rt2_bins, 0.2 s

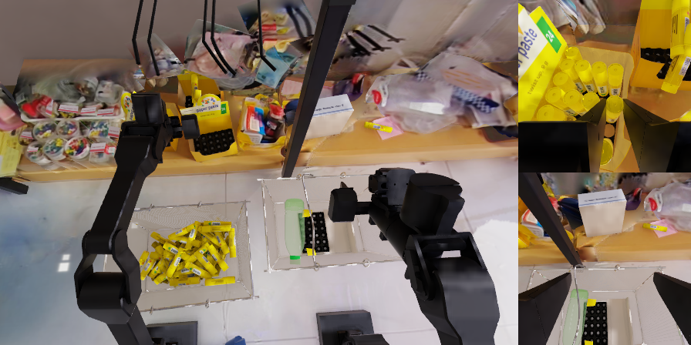R 349 -241 323, 74 0 -68, -2 -100 -3, 86. L 601 230 204, 70 13 -70, 12 -99 -6, 15. Camera 202 -12 814, 36 -2 -93, -6 -100 0

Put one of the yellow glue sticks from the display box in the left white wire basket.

0 128 128 128 128 128 128 0 124 127 133 128 128 128 222
